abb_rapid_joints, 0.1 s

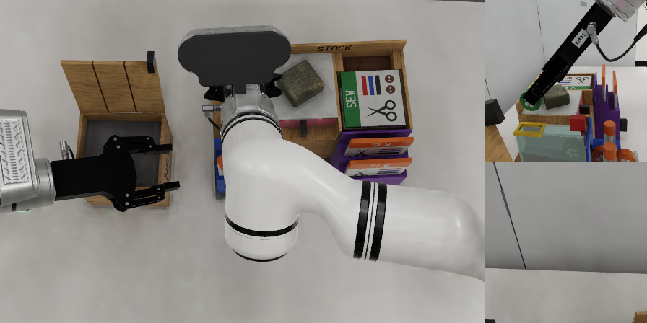R joints 81 106 -140 -77 31 75 86, 491 28 187, 68 9 -73, 11 -99 -2, 14. L joints -20 -93 103 52 -121 -71 110, 374 118 146, 27 -88 -39, -96 -26 -8, 41. Camera 165 10 905, 28 1 -96, 5 -100 0
T_ROB_R: MoveAbsJ [81.3,105.6,-139.9,-76.7,31.3,74.8,85.5], vmax, fine, tool0;
T_ROB_R: g_MoveTo 14.1;
T_ROB_L: MoveAbsJ [-20.3,-92.6,102.7,52.4,-121.3,-70.7,109.8], vmax, fine, tool0;
T_ROB_L: g_MoveTo 41.2;

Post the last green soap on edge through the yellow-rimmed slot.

T_ROB_R: MoveAbsJ [82.1,107.7,-140.7,-73.2,30.3,74.0,85.6], vmax, fine, tool0;
T_ROB_R: g_MoveTo 0.0;
T_ROB_L: MoveAbsJ [-20.0,-94.7,101.7,50.1,-120.8,-71.6,111.4], vmax, fine, tool0;
T_ROB_L: g_MoveTo 42.1;
